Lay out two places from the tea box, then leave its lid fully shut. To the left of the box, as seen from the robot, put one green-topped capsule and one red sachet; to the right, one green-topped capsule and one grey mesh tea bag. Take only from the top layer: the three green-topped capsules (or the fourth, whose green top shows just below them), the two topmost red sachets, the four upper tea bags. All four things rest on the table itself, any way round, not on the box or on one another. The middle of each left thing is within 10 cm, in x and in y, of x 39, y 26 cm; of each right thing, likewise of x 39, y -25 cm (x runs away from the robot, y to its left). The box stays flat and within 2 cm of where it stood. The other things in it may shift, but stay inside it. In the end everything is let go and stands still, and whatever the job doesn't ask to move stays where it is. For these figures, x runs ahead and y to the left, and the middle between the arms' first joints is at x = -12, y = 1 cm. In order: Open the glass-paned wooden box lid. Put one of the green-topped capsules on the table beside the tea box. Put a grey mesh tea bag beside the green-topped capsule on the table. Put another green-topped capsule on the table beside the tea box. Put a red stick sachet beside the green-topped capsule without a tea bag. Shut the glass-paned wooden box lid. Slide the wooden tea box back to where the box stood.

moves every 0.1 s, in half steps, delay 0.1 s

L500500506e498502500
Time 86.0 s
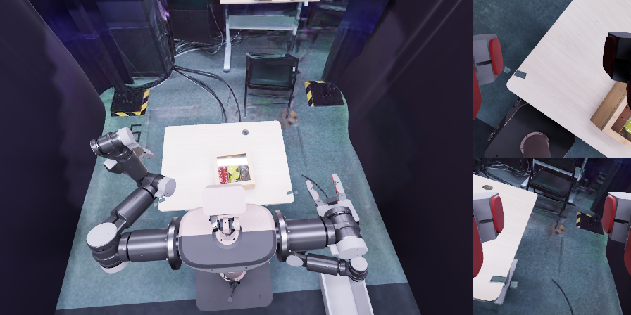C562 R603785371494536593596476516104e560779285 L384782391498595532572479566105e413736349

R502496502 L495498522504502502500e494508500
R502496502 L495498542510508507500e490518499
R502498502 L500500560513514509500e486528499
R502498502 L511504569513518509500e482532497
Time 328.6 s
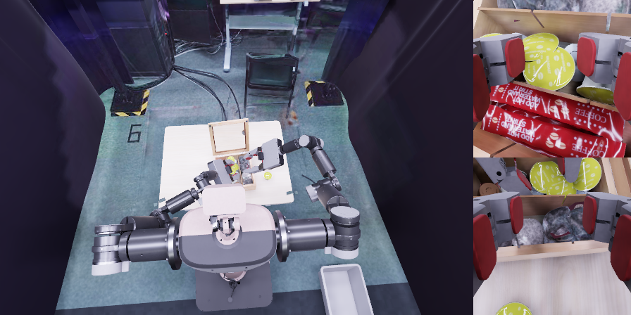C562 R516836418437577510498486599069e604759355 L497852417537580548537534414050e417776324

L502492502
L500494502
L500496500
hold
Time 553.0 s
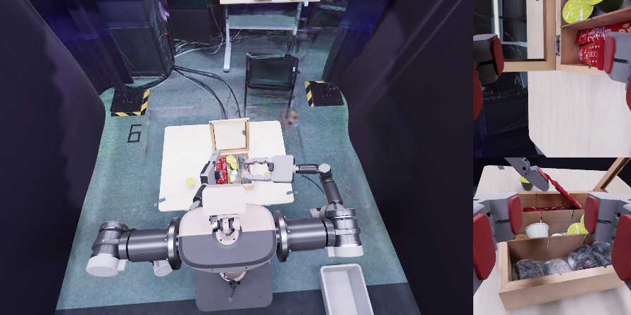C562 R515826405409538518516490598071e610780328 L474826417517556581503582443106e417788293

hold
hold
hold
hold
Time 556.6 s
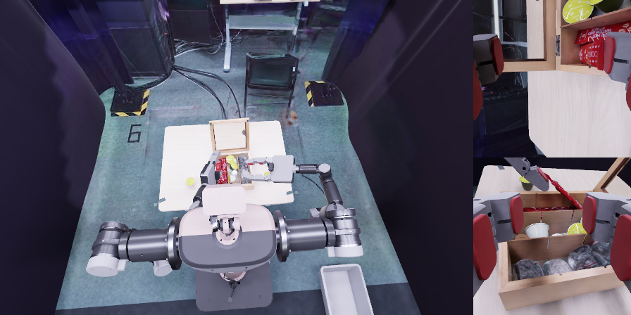C562 R515826405409538518516490598069e610780328 L474826417517556581503582443106e417788293

hold
hold
hold
hold
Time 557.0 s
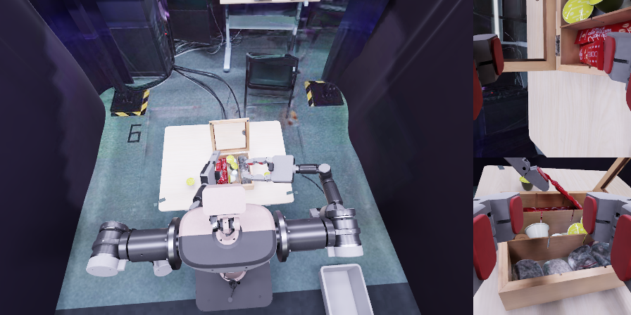C562 R515826405409538518516490598069e610780328 L474826417517556581503582443106e417788293

hold
hold
hold
hold
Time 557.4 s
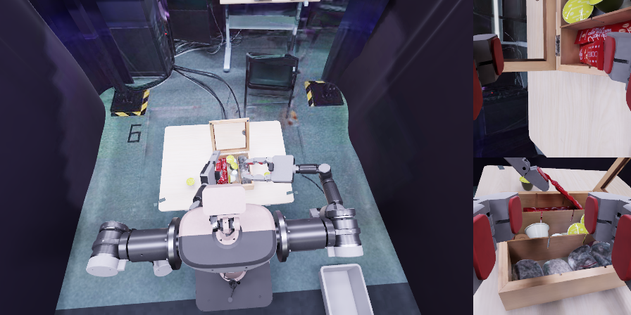C562 R515826405409538518516490598070e610780328 L474826417517556581503582443106e417788293

hold
hold
hold
hold
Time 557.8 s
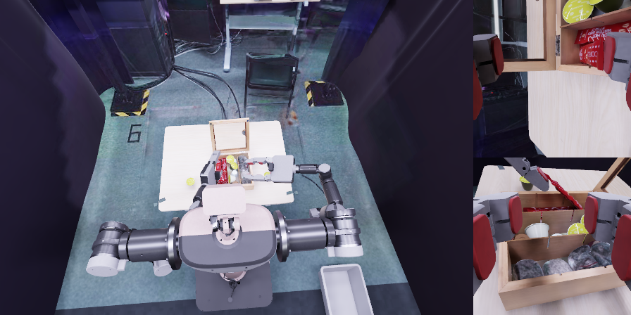C562 R515826405409538518516490598068e610780328 L474826417517556581503582443106e417788293

hold
hold
hold
hold
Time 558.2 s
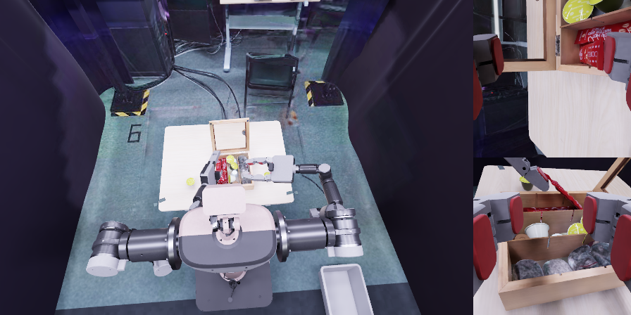C562 R515826405409538518516490598068e610780328 L474826417517556581503582443106e417788293

hold
hold
hold
hold
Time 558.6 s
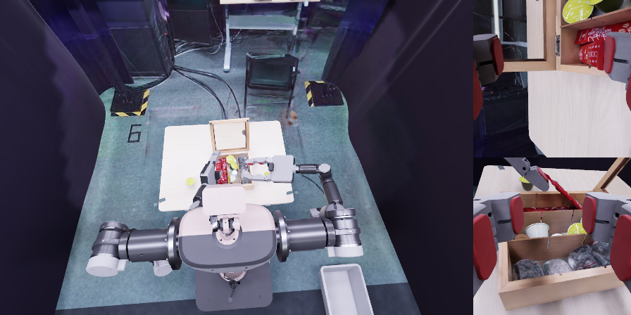C562 R515826405409538518516490598069e610780328 L474826417517556581503582443106e417788293

hold
hold
hold
hold
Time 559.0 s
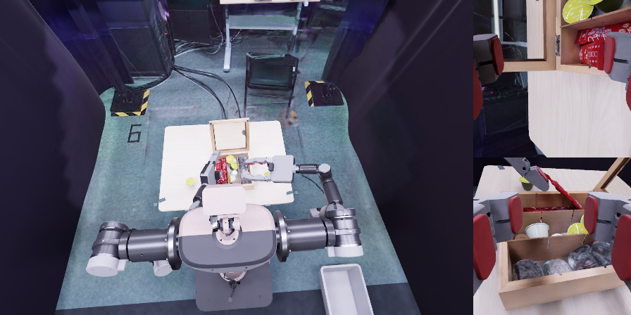C562 R515826405409538518516490598070e610780328 L474826417517556581503582443106e417788293

hold
hold
hold
hold
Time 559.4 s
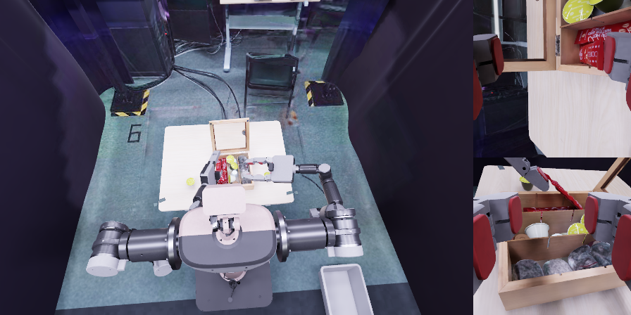C562 R515826405409538518516490598070e610780328 L474826417517556581503582443106e417788293

hold
hold
hold
hold
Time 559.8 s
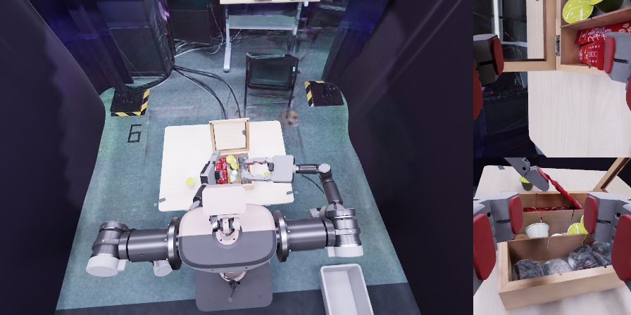C562 R515826405409538518516490598068e610780328 L474826417517556581503582443106e417788293

hold
hold
hold
hold
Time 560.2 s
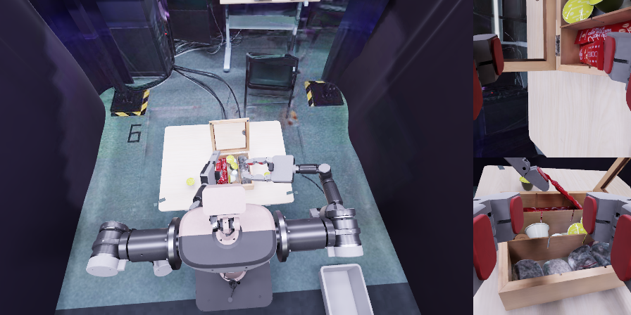C562 R515826405409538518516490598068e610780328 L474826417517556581503582443106e417788293

hold
hold
hold
hold
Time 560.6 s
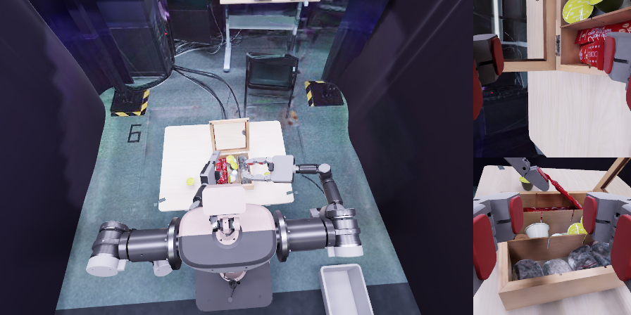C562 R515826405409538518516490598069e610780328 L474826417517556581503582443106e417788293

hold
hold
hold
hold
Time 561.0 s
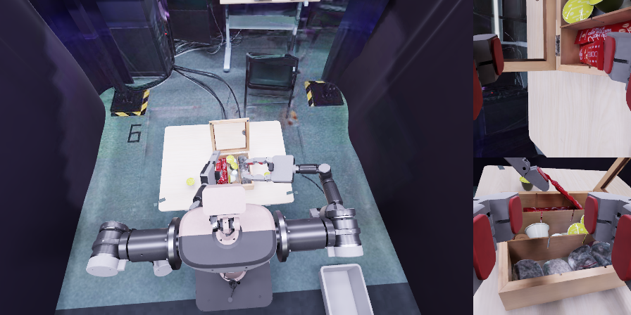C562 R515826405409538518516490598070e610780328 L474826417517556581503582443106e417788293

hold
hold
hold
hold
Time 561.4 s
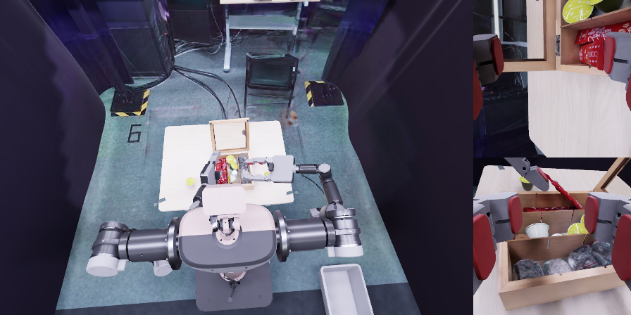C562 R515826405409538518516490598070e610780328 L474826417517556581503582443106e417788293

hold
hold
hold
hold
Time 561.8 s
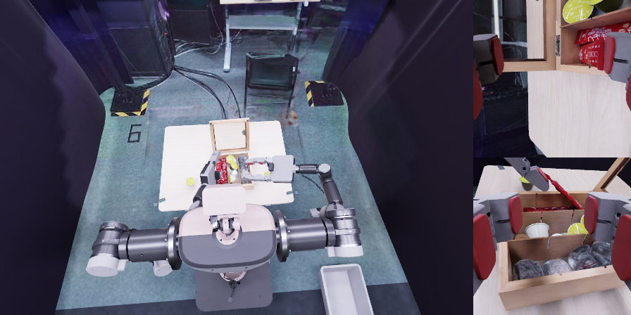C562 R515826405409538518516490598069e610780328 L474826417517556581503582443106e417788293

hold
hold
hold
hold
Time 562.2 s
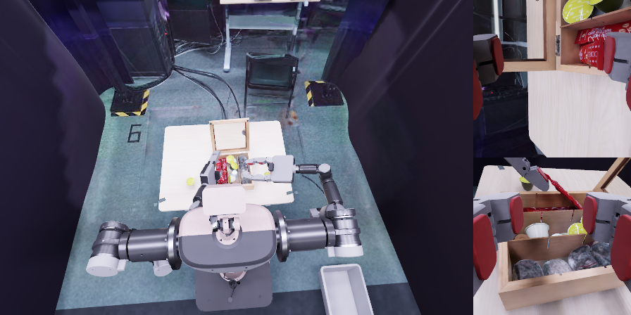C562 R515826405409538518516490598068e610780328 L474826417517556581503582443106e417788293

hold
hold
hold
hold
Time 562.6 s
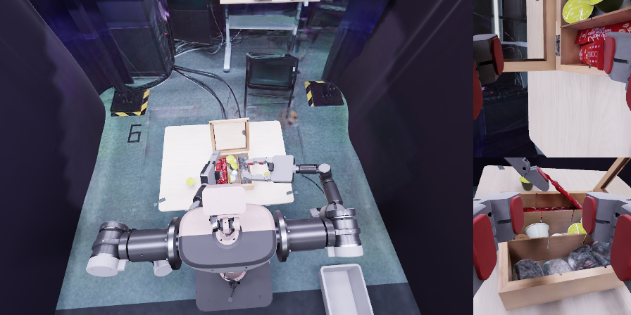C562 R515826405409538518516490598069e610780328 L474826417517556581503582443106e417788293

hold
hold
hold
hold
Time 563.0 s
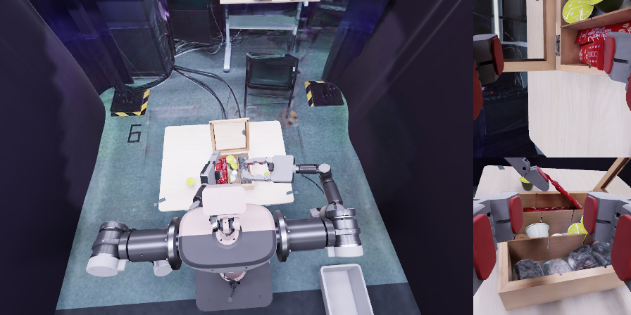C562 R515826405409538518516490598070e610780328 L474826417517556581503582443106e417788293

hold
hold
hold
hold
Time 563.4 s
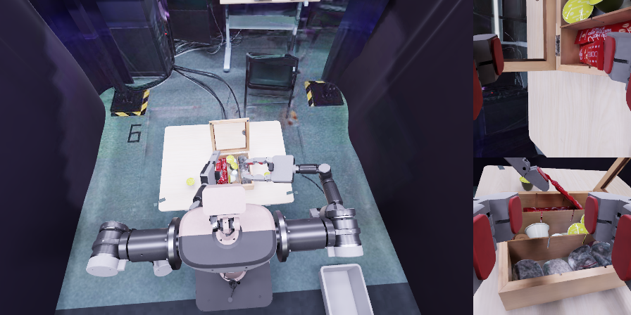C562 R515826405409538518516490598070e610780328 L474826417517556581503582443106e417788293

hold
hold
L500494506502498500500
L497488510504498500500
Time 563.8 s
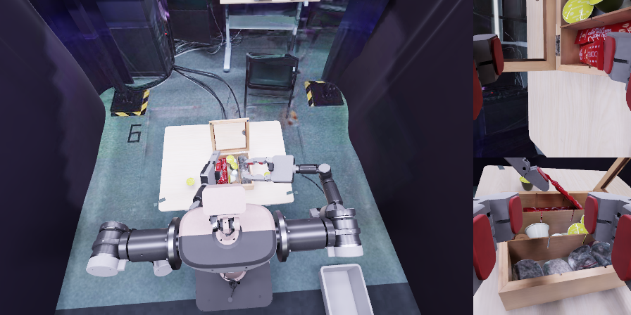C562 R515826405409538518516490598067e610780328 L474826417517556581503582443106e417788293

L495486514506500498500
L495488518506498498500
L495492522e510496505
L496492524
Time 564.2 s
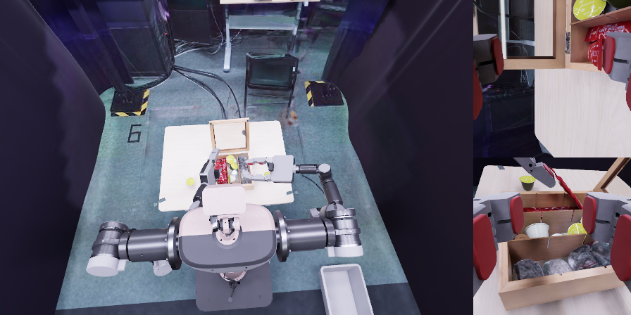C562 R515826405409538518516490598069e610780328 L473824421516553583504584446106e417788295

L496498528494500498500
L496504532490500497500
L496504534488500497500
L496504534488502497500e494486560
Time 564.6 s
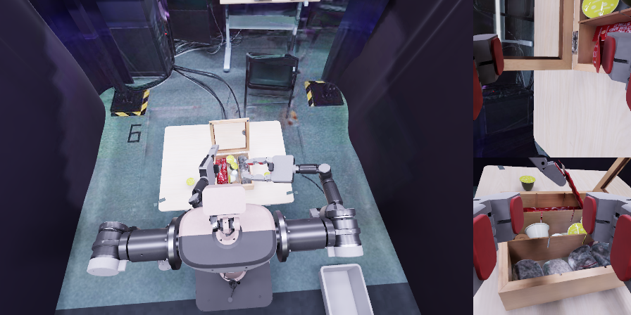C562 R515826405409538518516490598069e610780328 L472824426517557581505581442106e419786299

L497500520494502498500e487492541
L497496508
hold
hold
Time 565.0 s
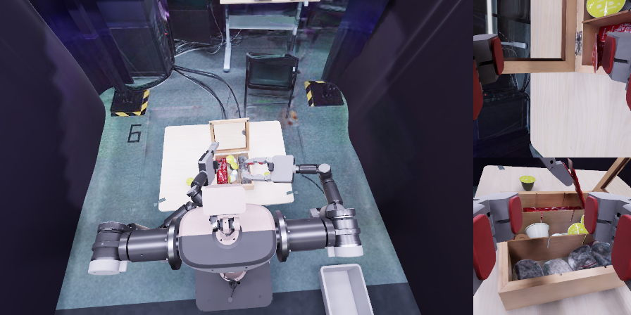C562 R515826405409538518516490598070e610780328 L472824430519559578505579439106e418785306

hold
hold
hold
hold
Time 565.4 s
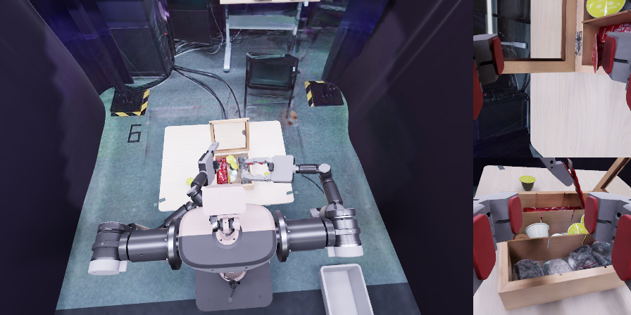C562 R515826405409538518516490598068e610780328 L472824430519559578505579439106e418785306

hold
hold
hold
hold
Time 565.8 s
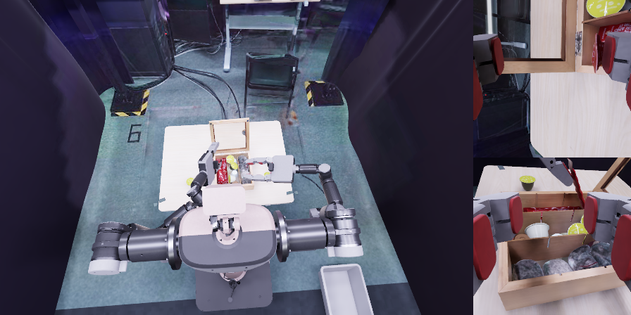C562 R515826405409538518516490598068e610780328 L472824430519559578505579439106e418785306

hold
hold
hold
hold
